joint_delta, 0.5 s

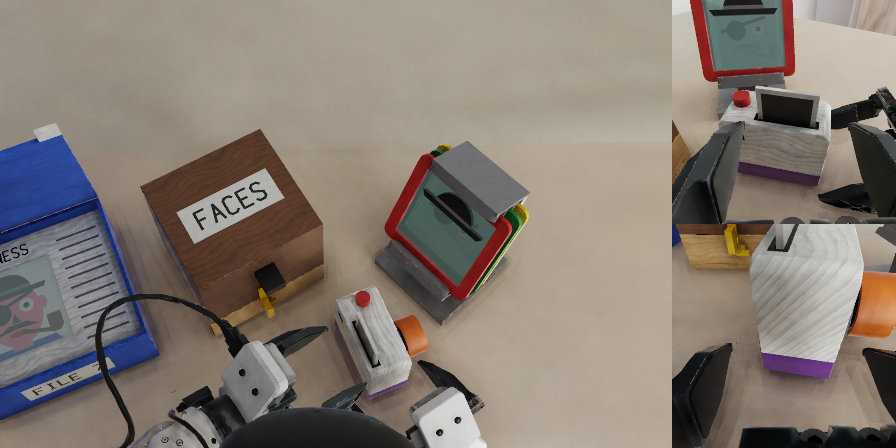R joints 12 -34 26 -29 19 10 1, 235 -49 27, 74 59 -34, 62 -78 0, 80. L joints -11 55 -36 -46 -43 18 7, 236 9 106, 61 -76 -21, -78 -62 0, 61. Camera -3 -3 859, 45 3 -89, 7 -100 1

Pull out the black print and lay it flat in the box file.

R528539501441487558401501 L423511513615470460326501
